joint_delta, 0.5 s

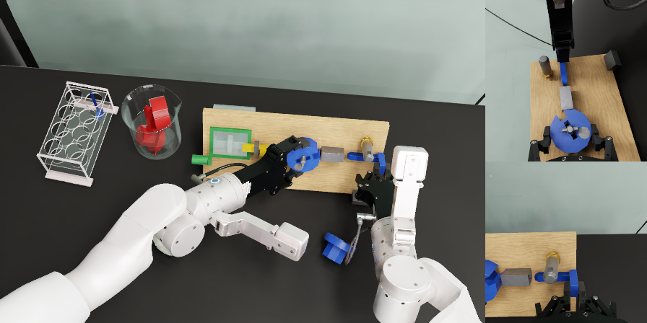R joints 56 42 -83 -82 82 0 -39, 642 -200 104, 90 3 -43, 3 -100 -1, 10. L joints -56 12 75 -49 21 -9 -6, 648 -61 103, 65 -68 -35, -43 6 -90, 54. Camera 192 -28 1007, 44 6 -90, 13 -99 0

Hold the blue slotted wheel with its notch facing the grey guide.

R500500500500500500500490 L379465579533551460316496
